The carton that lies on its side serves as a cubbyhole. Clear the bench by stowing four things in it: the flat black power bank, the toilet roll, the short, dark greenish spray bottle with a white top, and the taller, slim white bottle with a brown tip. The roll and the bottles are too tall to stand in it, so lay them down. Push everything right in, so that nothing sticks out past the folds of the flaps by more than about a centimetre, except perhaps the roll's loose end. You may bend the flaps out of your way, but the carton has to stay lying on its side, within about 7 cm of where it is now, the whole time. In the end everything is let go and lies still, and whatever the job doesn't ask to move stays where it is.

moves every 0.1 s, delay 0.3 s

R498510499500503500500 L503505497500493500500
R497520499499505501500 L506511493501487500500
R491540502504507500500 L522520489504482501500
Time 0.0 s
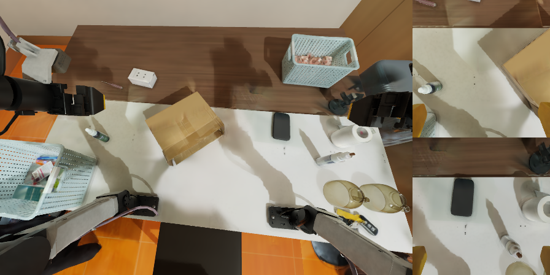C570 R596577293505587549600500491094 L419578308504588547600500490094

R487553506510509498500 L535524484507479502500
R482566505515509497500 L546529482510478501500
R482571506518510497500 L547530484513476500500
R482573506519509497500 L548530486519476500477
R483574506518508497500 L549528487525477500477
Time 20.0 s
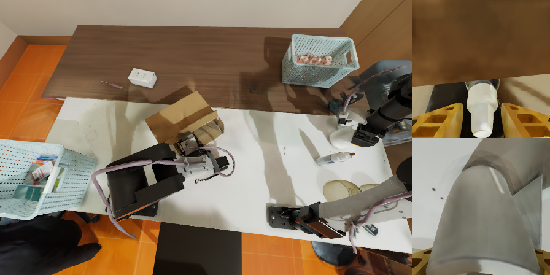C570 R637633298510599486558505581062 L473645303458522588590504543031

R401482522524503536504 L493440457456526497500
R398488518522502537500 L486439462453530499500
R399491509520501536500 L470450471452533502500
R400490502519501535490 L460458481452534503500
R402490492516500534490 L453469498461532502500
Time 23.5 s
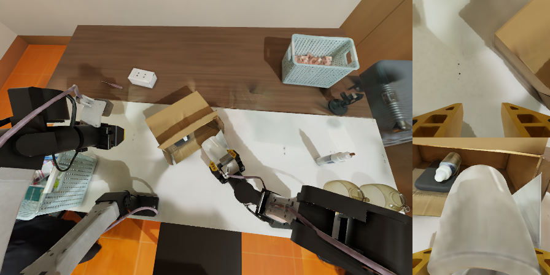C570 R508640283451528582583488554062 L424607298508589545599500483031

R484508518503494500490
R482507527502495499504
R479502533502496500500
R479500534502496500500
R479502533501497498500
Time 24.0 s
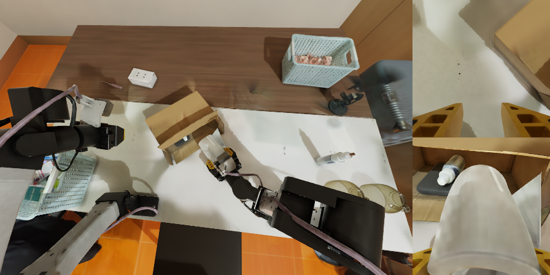C570 R504641288448525582582489556061 L424607298508589545599500483031

R480503533500497498500
R479501533501497498500
R480501534501497498500
R481503533501498498500
R483503533
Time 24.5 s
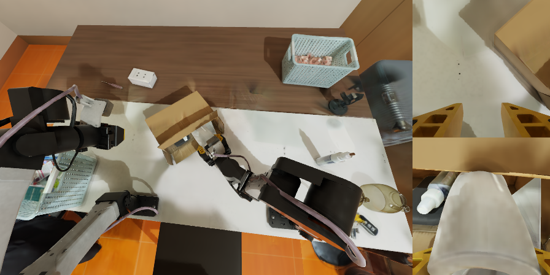C570 R495641303448523582583490556062 L424607298508589545599500483031

R488504526
R493504520500499498500
R498504511
R500503506
R502503505
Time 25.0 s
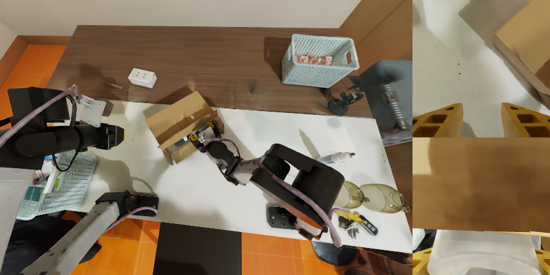C570 R488641314448523582583490555062 L424607297508589545599500483031

R502503505
R502503505
R502503504
R502503503
R501502501
R500501500
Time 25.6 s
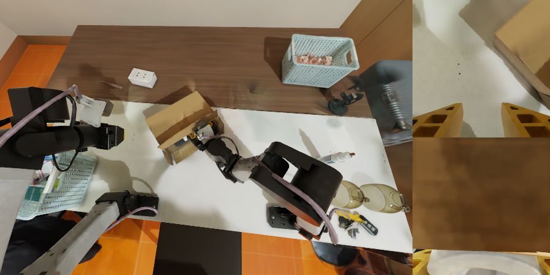C570 R487641315448523582583490555062 L424607297508589545599500483031

hold
hold
hold
hold
R500500501500500500523
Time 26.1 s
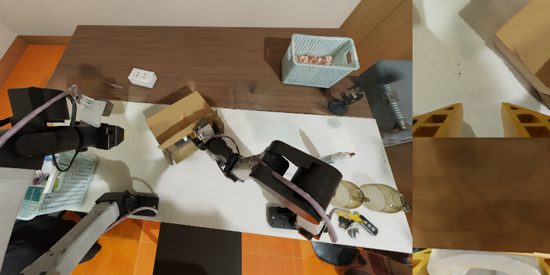C570 R488642316448524582582489556062 L424607297508589545599500483031

R500500501500500500523
R507500493500502500513
R514501485
R528497469499506501500
R541493457498509502500
R550476449496517505500
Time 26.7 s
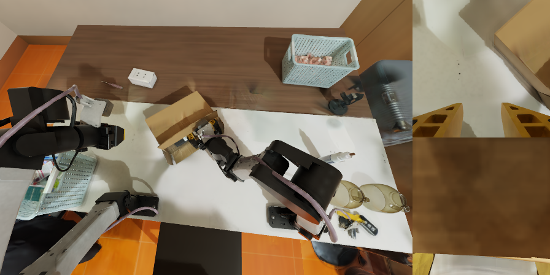C570 R488642316448523582582489556083 L424607297508589545599500483031

R555465447494524508500
R562460459491524508500
R567459473490523508500
R570460485489516506490
R569463489489509505490
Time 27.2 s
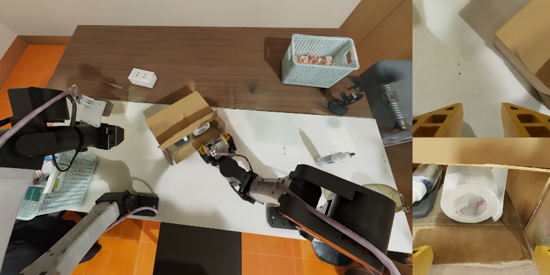C570 R506638295462534586589488544083 L424607297508589545599500483031

R570467492488504504490
R565472489486499502495
R563474488485496500493
R558467491486494501495
R559460495486495500493
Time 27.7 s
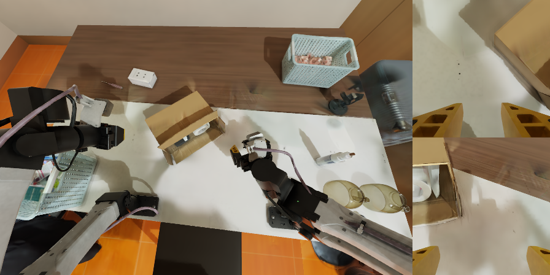C570 R539625290480554582595492529069 L424607297508589545599500483031

R561462495484496498495
R567467494479499496494
R572473494475502494500
R576479490469505494500
R580481486465508494500
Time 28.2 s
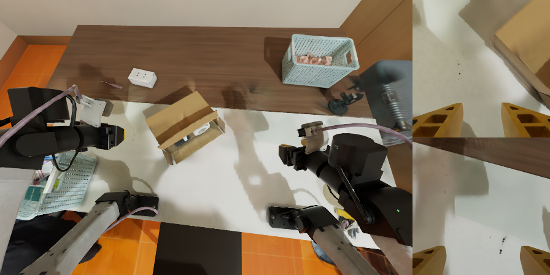C570 R575614285494579562599495515059 L424607297508589545599500483031

R571484486467509497500
R564485487470510498500
R543489489478508500500
R528492493486506500500
R513494495494502499500
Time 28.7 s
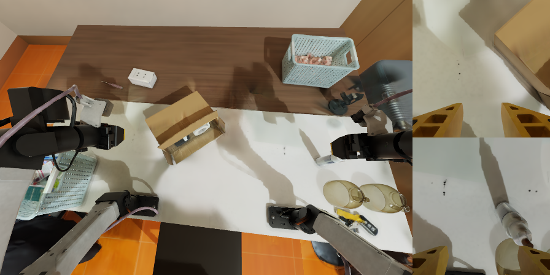C570 R606607278499599511600501497057 L424607297508589545599500483031

R506496497
R502498497
R501498497
R501498497
R501498497
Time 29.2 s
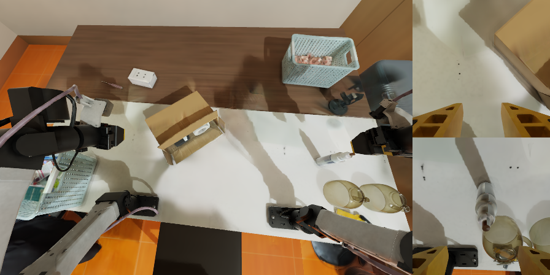C570 R612606278498600500600502492057 L424607297508589545599500483031

R501499498
hold
hold
hold
hold
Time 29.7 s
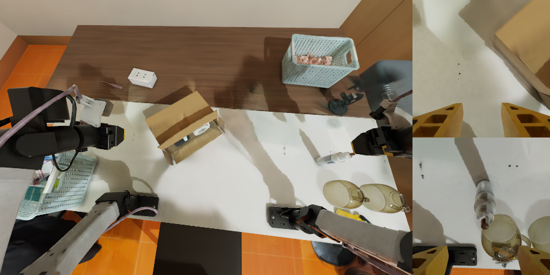C570 R613606277499600499600501493057 L424607297508589545599500483031

R501505498494501500500
R504510497488502499500
R504524499484502499500
R502536500482502500500
R497538500486500502500
R495539499490500502500
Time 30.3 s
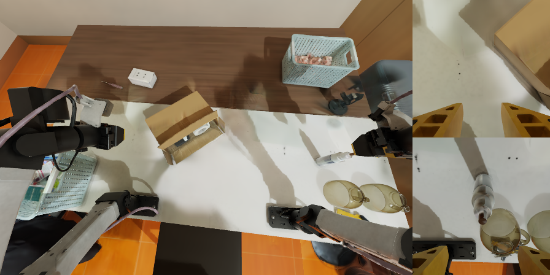C570 R614608276499599490600501492057 L424607297508589545599500483031

R494530498494500502500
R493523497496500502500
R494517498496500502500
R494513498496500502500
R494511498496500501500
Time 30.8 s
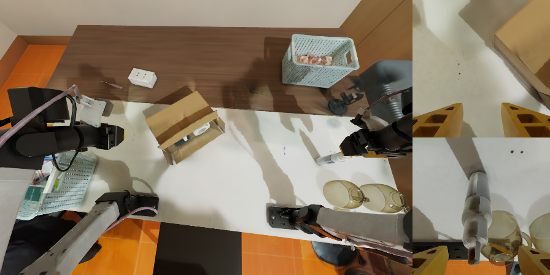C570 R615618276498598481600501492057 L424607297508589545599500483031

R494511498497500501500
R494511498497500501500
R493510497497501502500
R494508498497501501500
R497505499
R498503500
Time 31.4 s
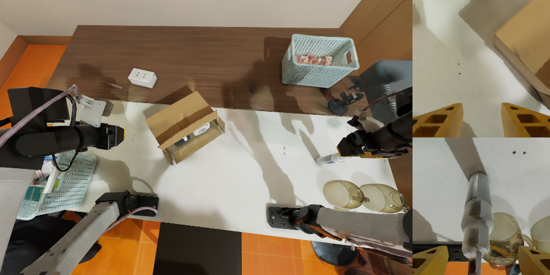C570 R614620276497598479600501493057 L424607297508589545599500483031

hold
hold
hold
R500502500500500500488
R500504501500500500488
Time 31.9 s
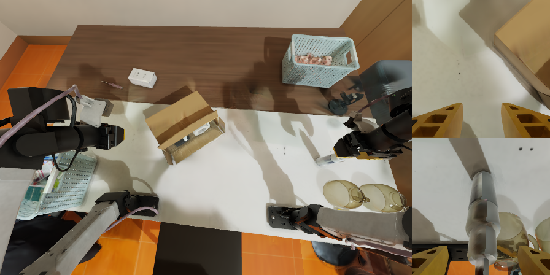C570 R613621276497597478600501491057 L424607297508589545599500483031

R500503501500499501460
R500502500500499501465
R493492501504498502484
R486483502508497503489
R462477500518494503489
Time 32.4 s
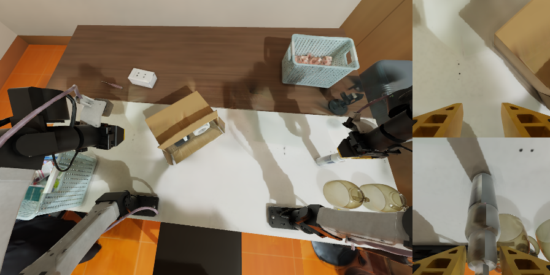C570 R613622276497597478600501491022 L424607297508589545599500483031

R441473497528491503489
R423480494536490504490
R417490493539490505490
R417503492537491506490
R422509491535493506490
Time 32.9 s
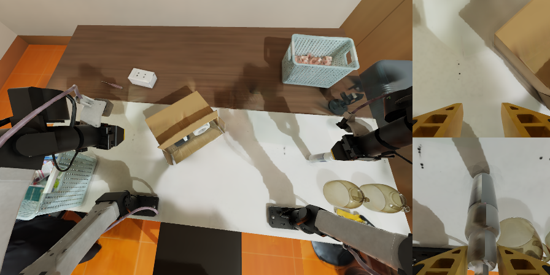C570 R599617276500600501600500503022 L424607297508589545599500483031

R427513494535494508490
R431515496534495509490
R433515498534495510490
R434515500534495511490
R437516497529498511490
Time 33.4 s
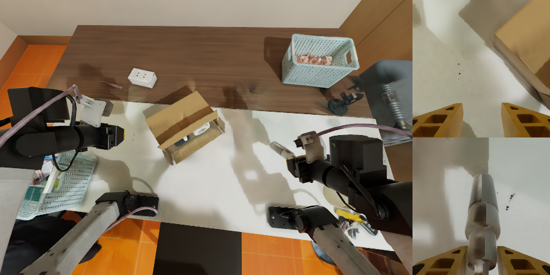C570 R562622274485584553595498531022 L424607297508589545599500483031

R440516494525500509490
R440516491522504506490
R440516488521505504490
R439516487521505504490
R437513488521504504490
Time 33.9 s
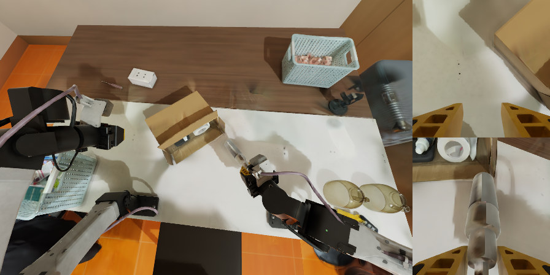C570 R524631270457552573586499551022 L424607297508589545599500483031

R440505491519503506490
R439496492517501508490
R454491496512501508490
R467492498508501507490
R481490501505501505490
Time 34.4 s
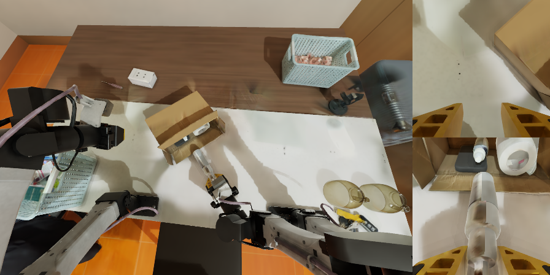C570 R498641262450533580584496554022 L424607297508589545599500483031

R488489502503501503490
R492489502502502502490
R492488502502502503490
R491488502502502503490
R491488502502502503490
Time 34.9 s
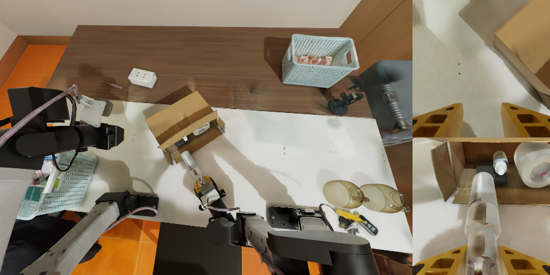C570 R490642261448525581584497555022 L424607297508589545599500483031

R493490501502501502490
R497494501
R499496501
R499497500
R499497500
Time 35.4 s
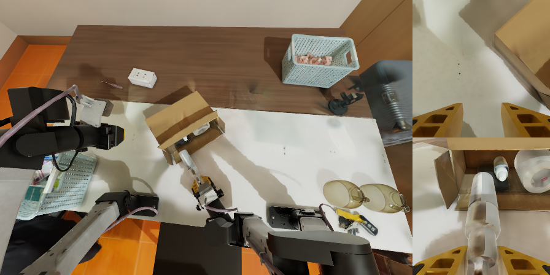C570 R488640261448523582584497554022 L424607297508589545599500483031

R499497500
R499497500
R499498500
R499498500
R499498500
R499498500
R499498500
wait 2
R492500505500497500490
R485502511501495498490
R477504522501494498490
R475510533501495496490
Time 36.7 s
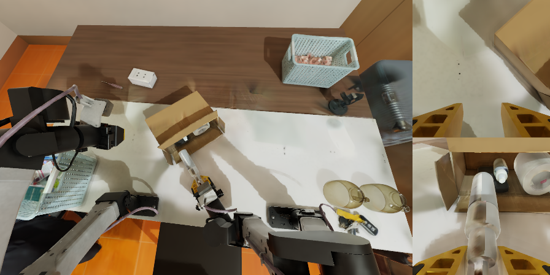C570 R487639261448522583584498554022 L424607297508589545599500483031

R475516538500496495490
R474516538499496495490
R474515541499497496490
R475514542499498496490
R475516540498498496490
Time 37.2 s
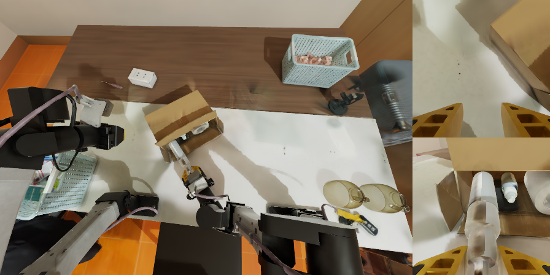C570 R477636273445519581583500556022 L424606297508589545599500483031

R474517539497497495490
R476520537496498495490
R479524536496498495490
R486527527497499495490
R493529519497499494490
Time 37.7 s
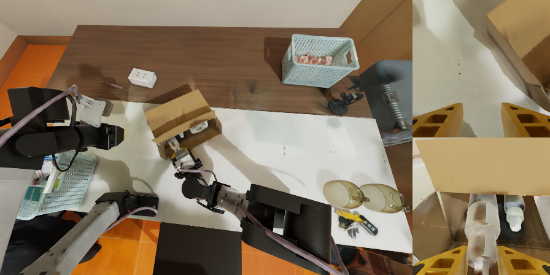C570 R466636291446520582584501555022 L424606297508589545599500483031

R498526510497499494490
R500523506497499495490
R501520504498499496490
R502520504498499496490
R502521504498499496490
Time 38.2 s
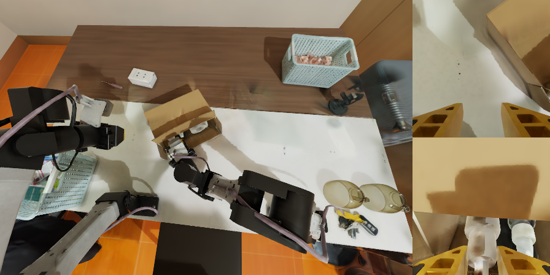C570 R462638298447522582584500554022 L424606297508589545599500483031

R502520504498499496490
R502517503498499496490
R501508501
R500502500
hold
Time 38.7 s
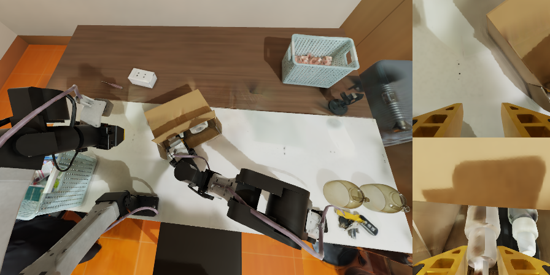C570 R463643299448525581584498555022 L424606297508589545599500483031

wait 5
R499500505500505501490
R499499510500509501490
R496500513500510501490
R495501514500511502490
R495502512500509502490
